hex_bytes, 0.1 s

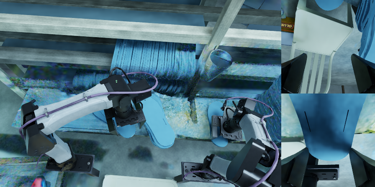R 408 811 224, 1 99 13, 99 1 -15, 78. L -33 661 216, 3 100 -2, 95 -2 31, 87. Camera 858, 2 87 50, 100 -3 0

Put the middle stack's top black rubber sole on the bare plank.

7FB7FE81480080080090579E88A8097FF7E67CA009
